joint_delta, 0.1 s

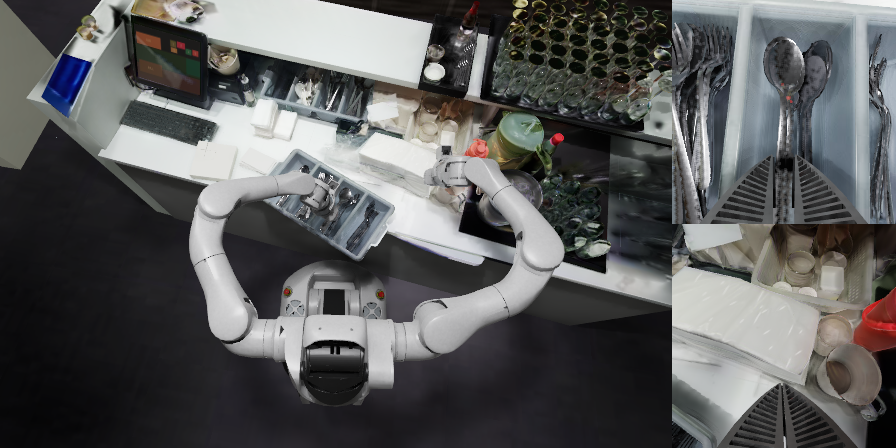R joints 47 -67 -125 -97 134 -46 -38, 608 -349 213, 42 0 -91, -1 -100 -1, 0. L joints -28 29 120 -95 -141 38 39, 501 22 74, 17 -14 -98, -49 -87 4, 19. Camera -49 8 1393, 37 -1 -93, 2 -100 1

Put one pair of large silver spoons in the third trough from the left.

L500500500500500500500495
